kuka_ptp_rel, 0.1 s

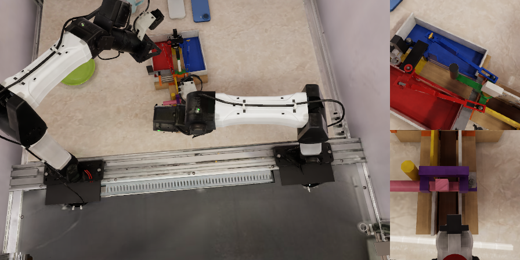R joints 83 112 106 -78 27 76, 126 -18 169, 46 4 -89, 10 -99 0, 26. L joints -37 101 90 -42 19 9, 337 79 198, 25 -60 -76, -82 -55 17, 28. Camera -143 -11 912, 28 -2 -96, -8 -100 0

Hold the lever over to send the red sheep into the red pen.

R: PTP_REL {A1 -0.18, A2 0.62, A3 -0.52, A4 0.88, A5 0.01, A6 -0.09}
R: GRIP(13.3)
L: GRIP(27.7)
